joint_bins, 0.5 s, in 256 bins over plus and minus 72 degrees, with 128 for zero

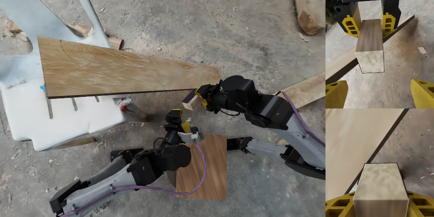R joints 46 93 98 -58 -5 100, 281 -39 276, 36 48 -80, -68 -45 -58, 38. L joints -70 66 61 -25 -28 26, 194 44 296, 70 -56 -44, -70 -41 -59, 71. Camera 192 152 778, 10 -6 -99, -9 -99 5

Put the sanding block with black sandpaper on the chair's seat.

128 128 128 128 128 128 74 129 128 128 128 129 128 189
